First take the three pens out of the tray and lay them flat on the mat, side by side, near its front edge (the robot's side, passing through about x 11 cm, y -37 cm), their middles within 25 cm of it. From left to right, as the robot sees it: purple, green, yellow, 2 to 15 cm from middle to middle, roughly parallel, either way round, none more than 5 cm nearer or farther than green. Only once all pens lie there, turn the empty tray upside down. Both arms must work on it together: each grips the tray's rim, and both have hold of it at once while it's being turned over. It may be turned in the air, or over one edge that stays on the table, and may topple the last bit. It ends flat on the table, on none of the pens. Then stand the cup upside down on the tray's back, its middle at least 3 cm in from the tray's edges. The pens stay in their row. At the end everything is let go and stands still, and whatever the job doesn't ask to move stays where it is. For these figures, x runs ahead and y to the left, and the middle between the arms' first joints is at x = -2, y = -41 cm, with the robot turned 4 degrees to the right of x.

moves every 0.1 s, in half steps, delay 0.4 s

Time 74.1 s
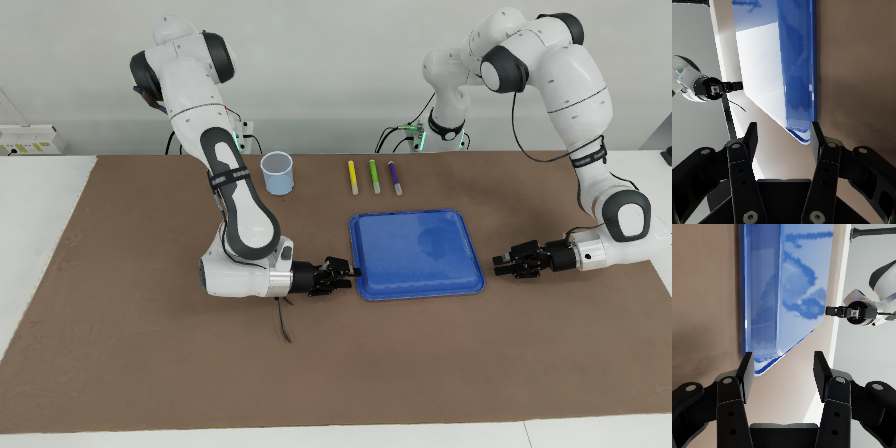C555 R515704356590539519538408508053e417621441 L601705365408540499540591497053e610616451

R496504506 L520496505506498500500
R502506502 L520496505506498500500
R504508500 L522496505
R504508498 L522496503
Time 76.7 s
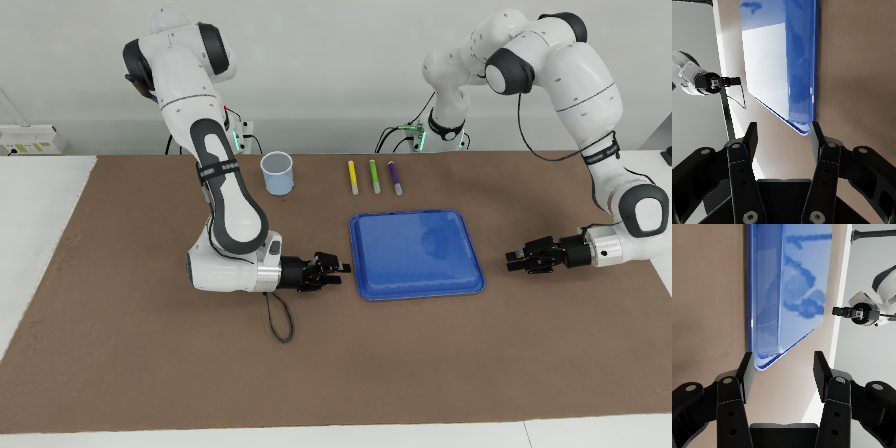C555 R507699357590539519538408511053e413615444 L610698365409540501540591501053e614616452

R384466635439464465508 L594380512
R388470635437464465518 L568412509
R390470631437464465512 L546438504
R390474629435464465511 L522468497
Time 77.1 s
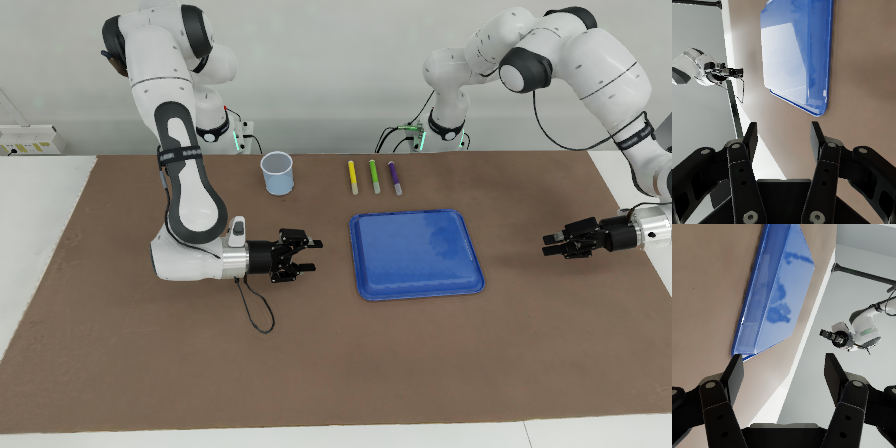C555 R489690368592531526519411541070e405607450 L627679368408540501540592501053e622615455

R390476625435464465500 L506488494
R391482623435464465500 L498500492
R391486623435466465500 L498502492
R391488621435466465500 L498500494
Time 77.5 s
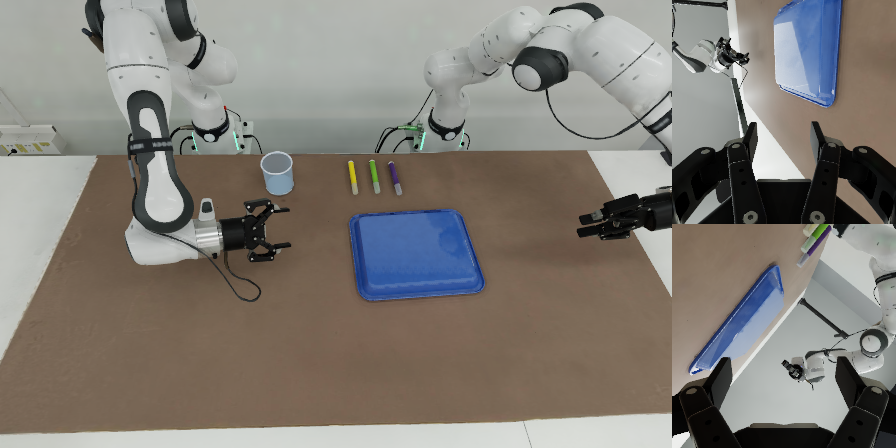C555 R473688387590523536491428569088e398600456 L636667370409541500541591501053e627615457

R391490621436466463500 L498498494
R399502622437466465500 L498496494
R407514622437466465500 L498494494
R450542600455476476500 L498494494
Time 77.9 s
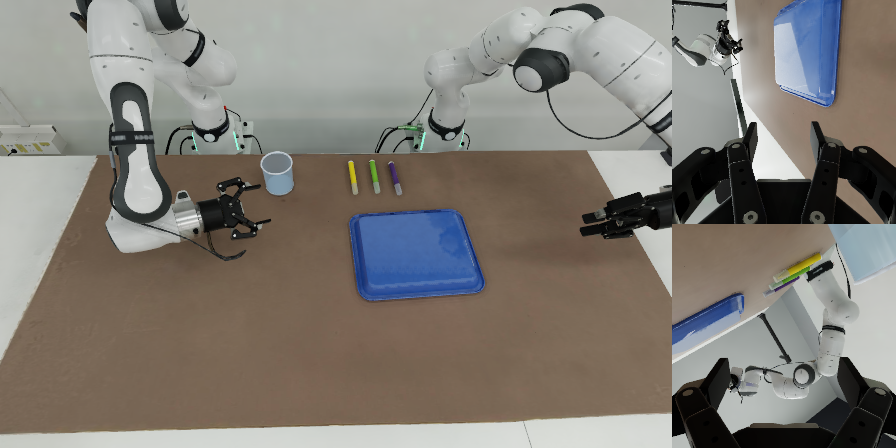C555 R456688405586520548463458583088e394596461 L636667370409541501541591501053e628616457

R491564580471486485500 L500496494
R523560559484496493500 L500496496
R538552548492498498500 L500496496
R537532532 L502496496
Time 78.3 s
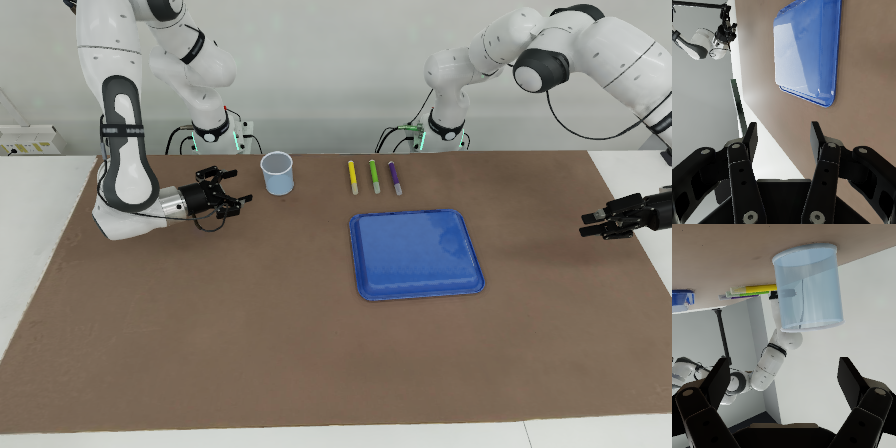C555 R442692422579521557443492582088e391594465 L636667369409541501541591501053e628616457

R531518515 L500496496
R522508501496504500500 L500496496
R514504493496506500500 L500496496
R510502490496508500500 L502496496
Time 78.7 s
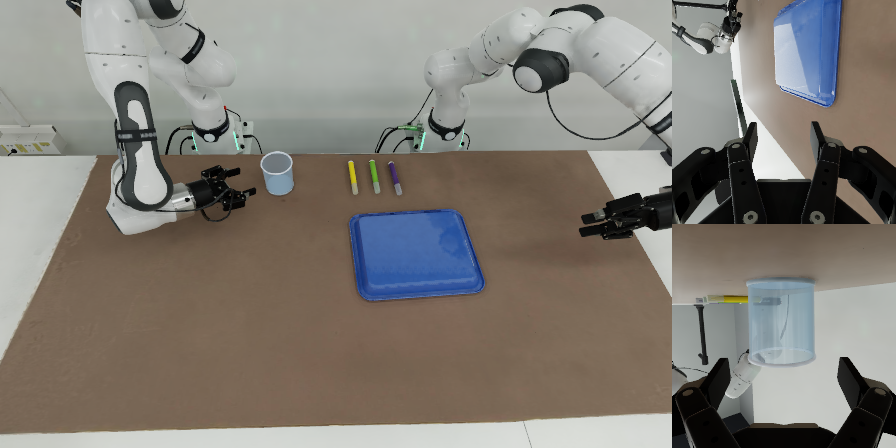C555 R445700431578521559440498580088e392593466 L636667369409541501541591501053e628616457

R510500490496508498500 L502496496
R510500490498508498500 L502496496
R510500492498508498500 L502496496
R510500492498508498500 L500496496
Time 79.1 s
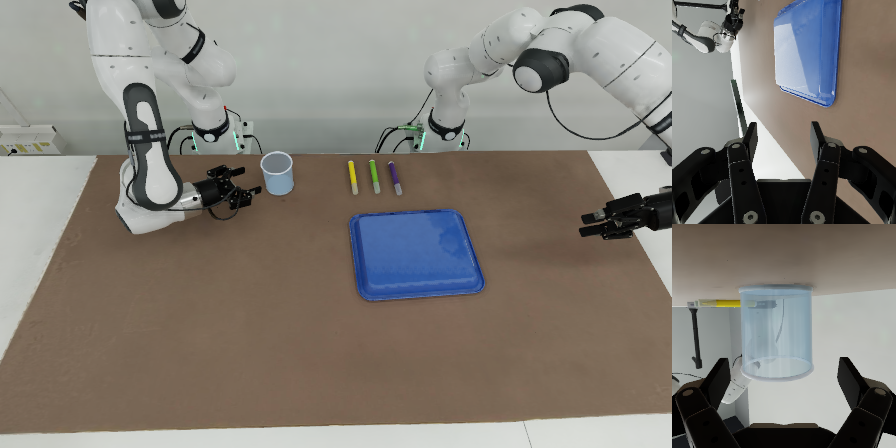C555 R446701432577522560439498579088e393593466 L636667369409541501541591501053e628616457

R510500490498508498500 L500498496
R510500490498508498500 L500498496
R510500490498508498500
R510500490498508498500
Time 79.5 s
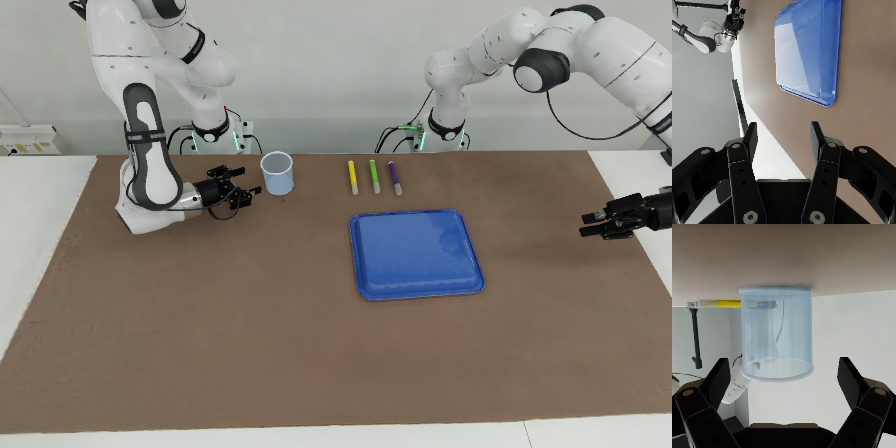C555 R446701433577522560439498579088e393593466 L636667369409540501540591501053e628616457

R510500490498508498500
R510498490498508498500
R508498492498506500500
R504498496
R504496498
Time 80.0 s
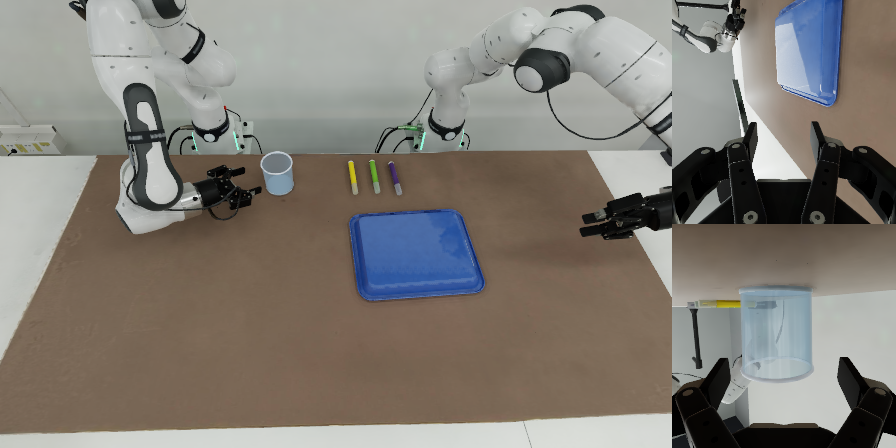C555 R446701432577522560439498579088e393593466 L636667369408540501540592500053e628616457

R504496498
R504496498
R502496498
R502496498
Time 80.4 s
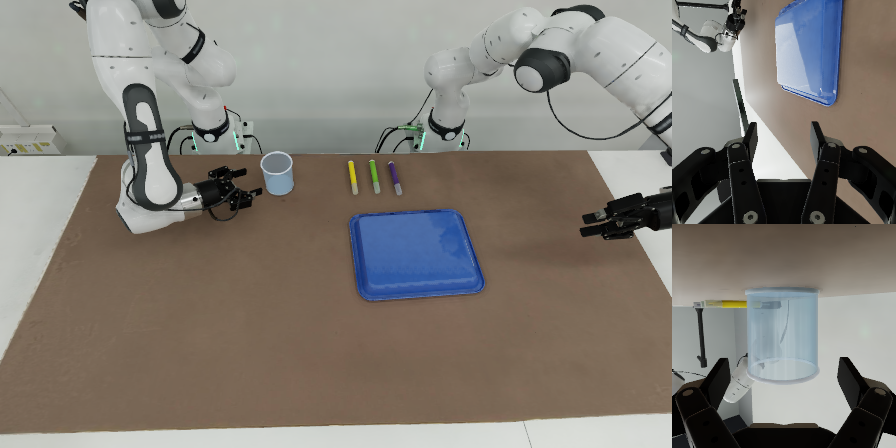C555 R447701432578522558441499580088e393593466 L636667369408540500540592500053e628616457

R502496498
R502496498
R502496498
R502494498
R502494500
R502496500
R502496502
R508496506
R514498511
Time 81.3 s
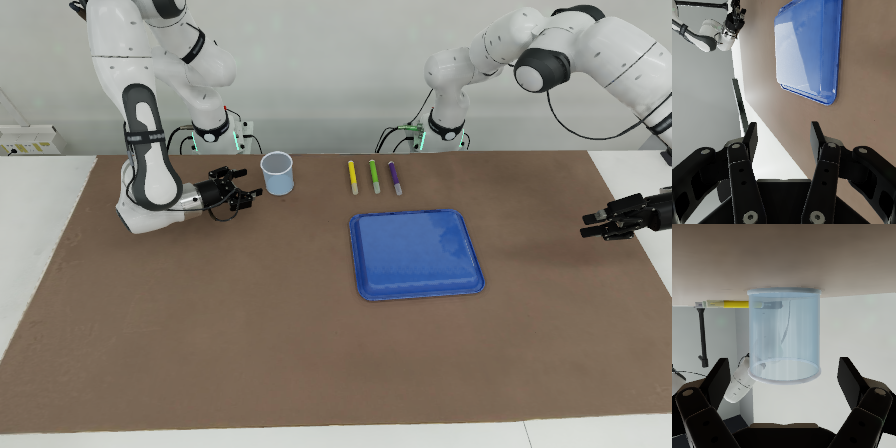C555 R447701431579522558441499581088e393593466 L636667369409540500540591500053e628616457

R529500523
R541502532
R546504538
R548504540
R542504536
R537504532
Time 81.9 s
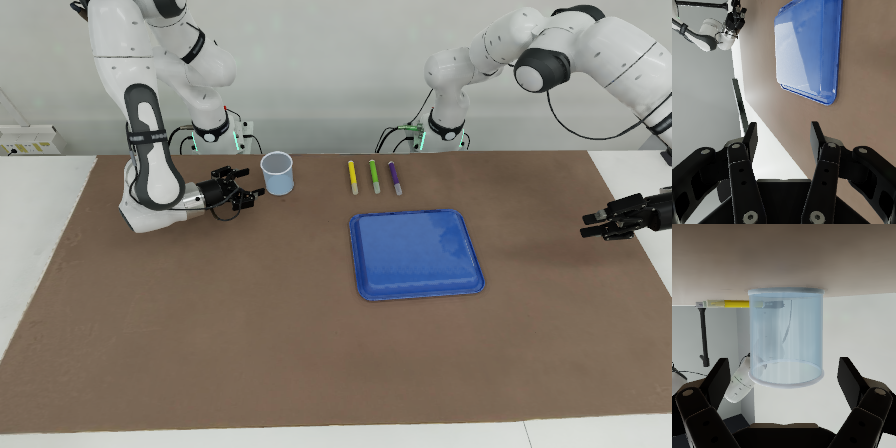C555 R450702433579521557442499581088e393593466 L636667369409540500540591500053e628616457

R533504527
R533504525
R533504525
R533504527
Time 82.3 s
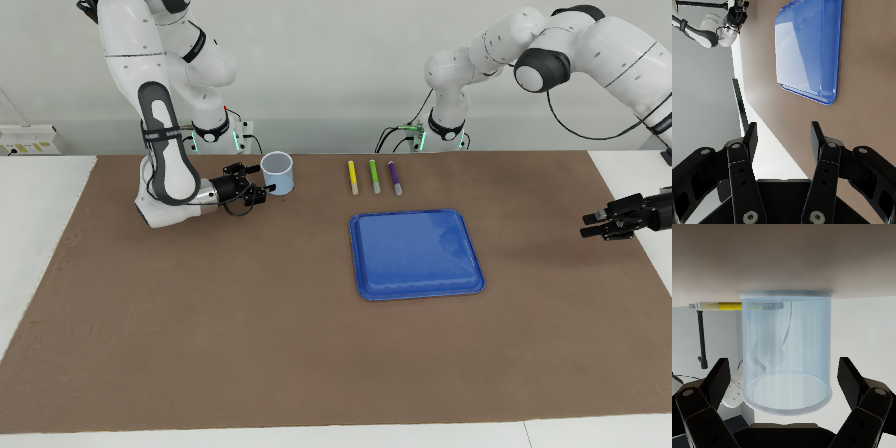C555 R457703438579521557441499581088e395592468 L636667369408540500540592500053e628616457

R533504527
R533504525
R527502521
R521500517
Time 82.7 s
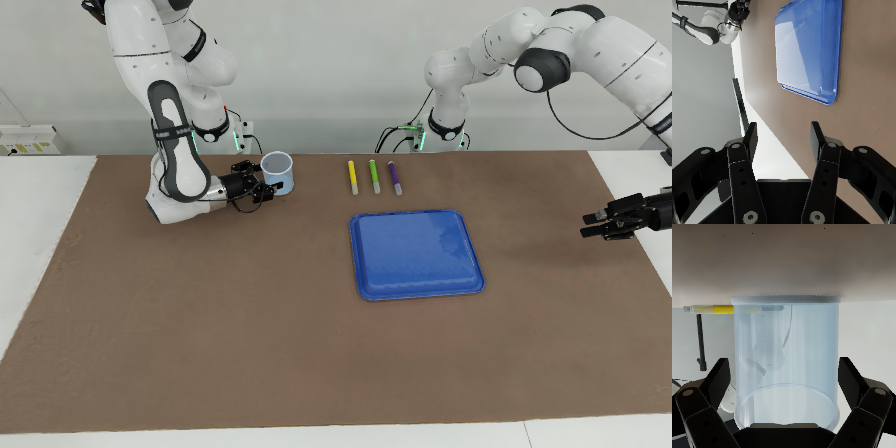C555 R462705441579521557442498581088e397591469 L636667369408540500540592500053e628616457

R514496511498500500460
R508494506498500500460
R504494504498500500460
R504494502496500500460
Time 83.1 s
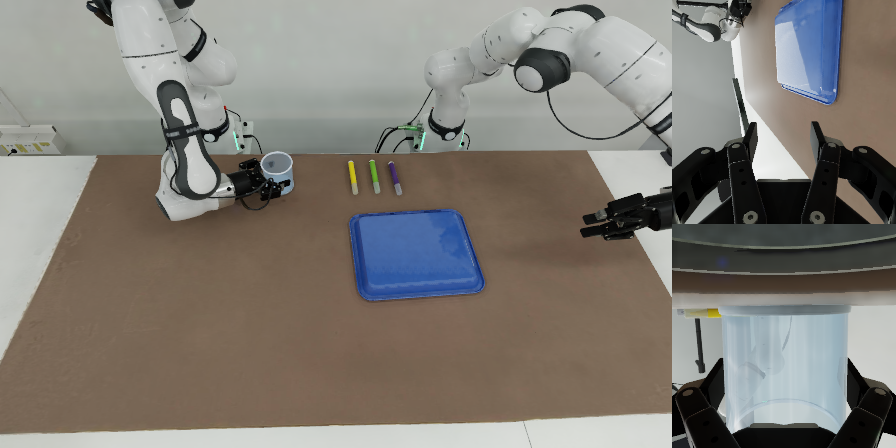C555 R466706445579522557442498581088e398591469 L636667369408540500540592500053e628616457

R504494502496498500460
R504494502498498500460
R504496502
R504496502
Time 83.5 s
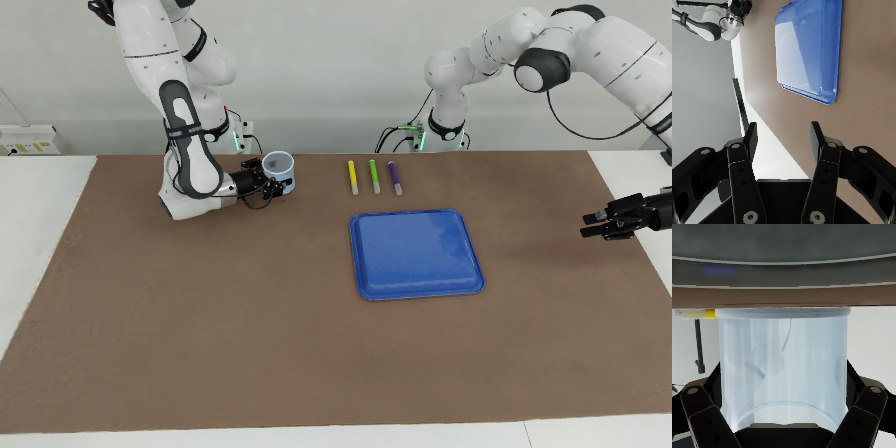C555 R466706445579521557442498581084e399591470 L636667369408540500540592500053e628616457

R504496502
R502496502
R502480502
R502466500
R502426500
R502392502
R500390504
R498402504
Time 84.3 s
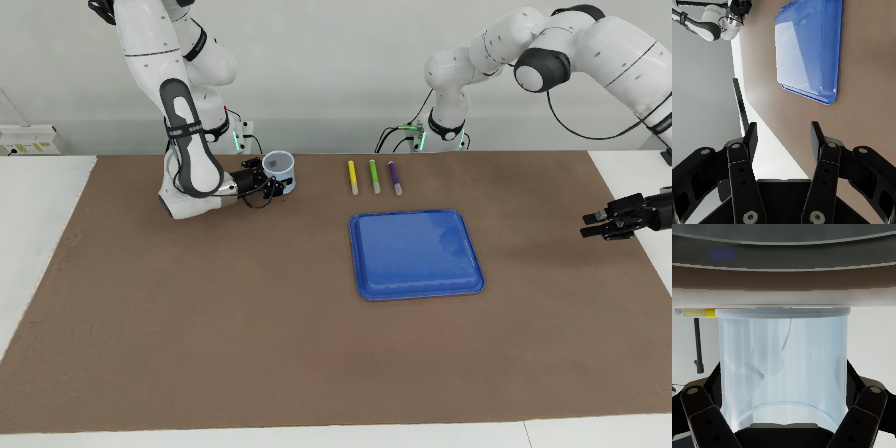C555 R467705445579522557441500581084e399590472 L636667369408540500540592500053e628616457

R496436506
R496462506504504502490
R496482504506504502490
R496490504508502500490
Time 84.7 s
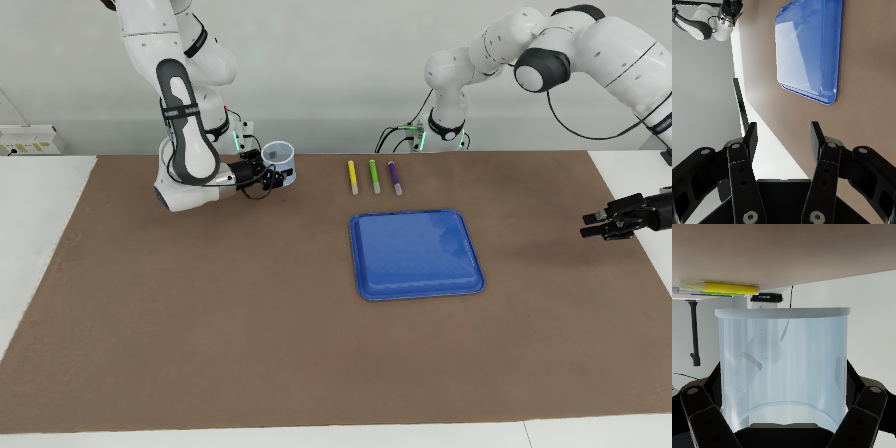C555 R467692445578522558440502580084e399587479 L636667369408540500540592500053e628616457

R496492500508502500490
R496490498508502500490
R496490496508502500490
R496490496508502500490
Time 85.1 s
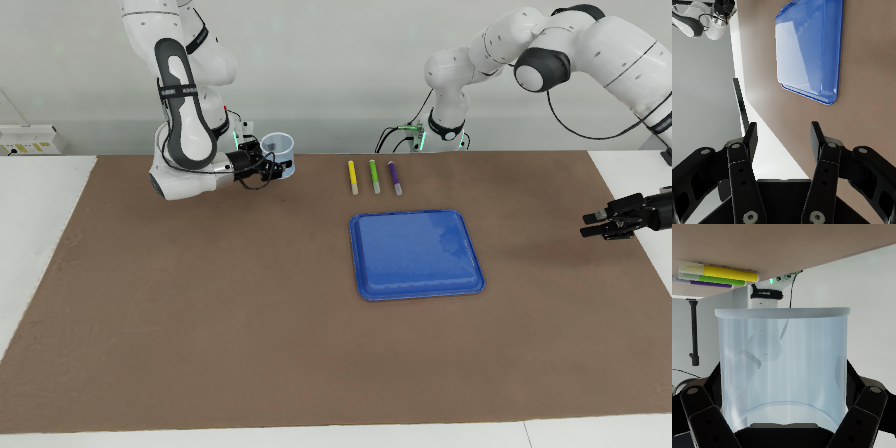C555 R467689446578524557441502580084e399584486 L636667369408540500540592500053e628616457

R496490496508502500490
R496490496508502500490
R496490494508502500490
R496490496506502500490
R496492494
R498492496
R498492496
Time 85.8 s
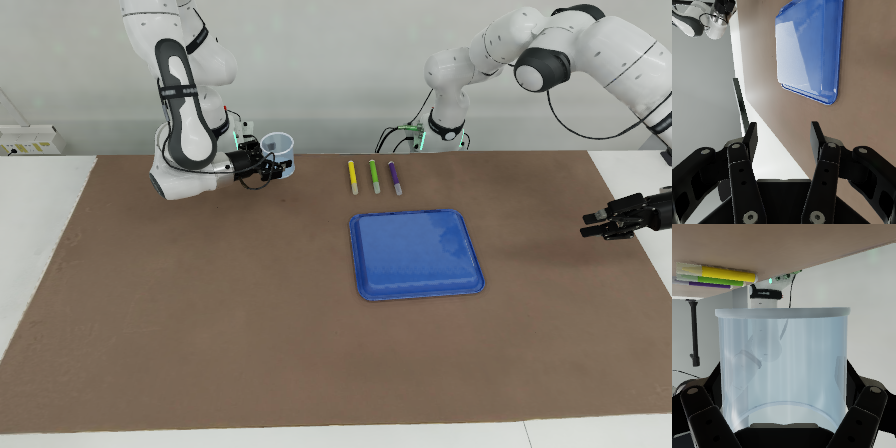C555 R467689446579523557441501581084e399584486 L636667369408540500540592500053e628616457

R498492496
R506490490496498496490
R513488487490498492490
R533482471473494481490
R550478460455490470490
R572476445438486461490
R589478436426482457490
